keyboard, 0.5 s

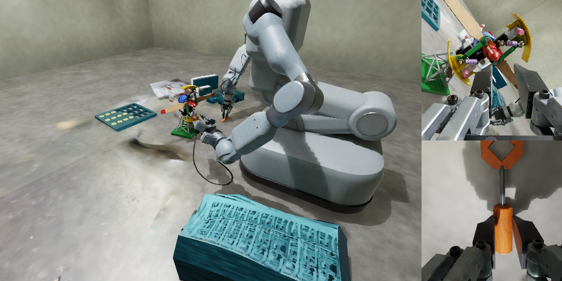R 113 754 1477, -9 99 -5, 84 5 -54, 18. L -50 493 983, -41 -6 91, 47 -87 15, 21. Camera 770, 0 54 84, 100 -1 0

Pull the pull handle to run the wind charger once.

R> d1 r2 s1 x18
